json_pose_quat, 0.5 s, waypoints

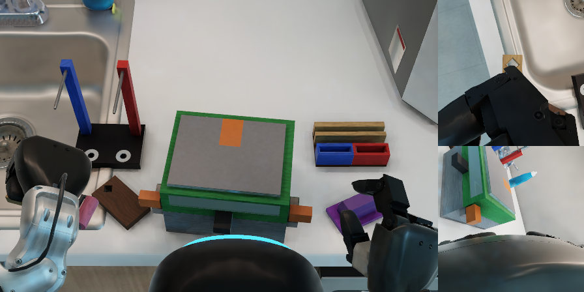R 267 -135 134, 80 57 -20, 38 -21 90, 33, tips -43 64 121, -40 104 116, -61 44 48. L 290 244 78, 1 26 -97, 97 -24 -5, 14, tips 37 79 120, 38 98 115, 60 45 48. Camera -114 -2 757, 59 3 -81, 4 -100 -2
{"right": {"position": [0.267, -0.135, 0.134], "rotation": [0.174, 0.486, 0.605, 0.606], "gripper": 0.033, "thumb": [-0.043, 0.064, 0.121], "index": [-0.040, 0.104, 0.116], "middle": [-0.061, 0.044, 0.048]}, "left": {"position": [0.290, 0.244, 0.078], "rotation": [0.100, -0.783, -0.608, -0.084], "gripper": 0.014, "thumb": [0.037, 0.079, 0.120], "index": [0.038, 0.098, 0.115], "middle": [0.060, 0.045, 0.048]}}

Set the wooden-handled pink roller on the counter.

{"right": {"position": [0.259, -0.129, 0.134], "rotation": [0.209, 0.482, 0.607, 0.596], "gripper": 0.029, "thumb": [-0.043, 0.063, 0.121]}, "left": {"position": [0.288, 0.259, 0.034], "rotation": [0.098, -0.696, -0.706, -0.089], "gripper": 0.000}}
